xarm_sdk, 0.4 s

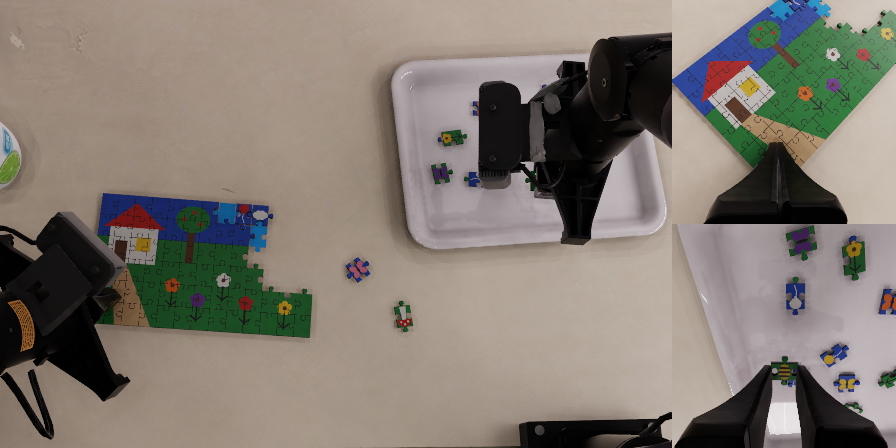R 277 -265 44, -2 -1 -100, 100 -4 -2, 18. L 149 137 15, 33 -41 -85, -74 -67 3, 0. Camera -6 4 836, 28 -9 -96, 2 -100 9
right.set_servo_cartesian([276.8, -264.8, 43.7, -178.7, 0.5, 87.8])
right.set_gripper_position(155)
left.set_servo_cartesian([149.3, 136.5, 15.3, 177.9, -31.8, -46.7])
left.set_gripper_position(0)

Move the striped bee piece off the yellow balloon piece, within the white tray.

right.set_servo_cartesian([275.0, -259.1, 30.8, -180.2, 0.0, 79.0])
right.set_gripper_position(98)
left.set_servo_cartesian([144.5, 142.5, 9.7, 178.0, -29.9, -46.5])
